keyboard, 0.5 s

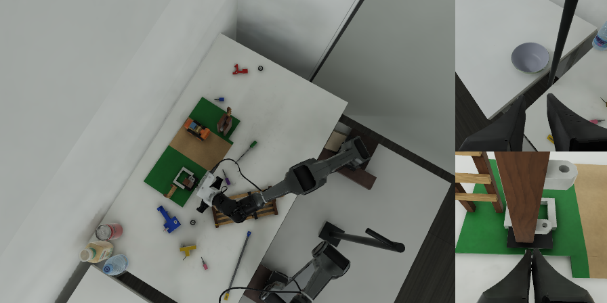R -103 1396 93, -58 70 41, 55 -3 84, 0. L -16 1181 -359, -73 64 -23, -30 1 95, 21. Camera 1440, 0 99 17, 100 0 0

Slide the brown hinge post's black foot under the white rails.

R> a5 f8 w4
